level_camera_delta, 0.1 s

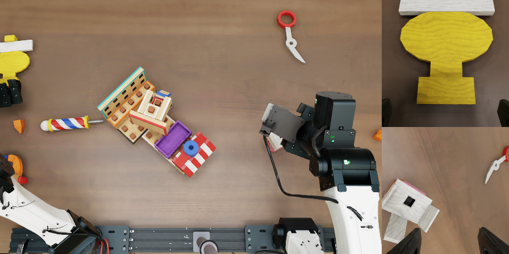R 245 695 228, 0 82 57, 36 -54 76, 51. L -530 850 384, -9 71 70, 99 1 12, 90. Camera 896, 1 96 29, 100 -1 0

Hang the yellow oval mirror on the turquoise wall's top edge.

R500500500500500500501 L498509511501499500501
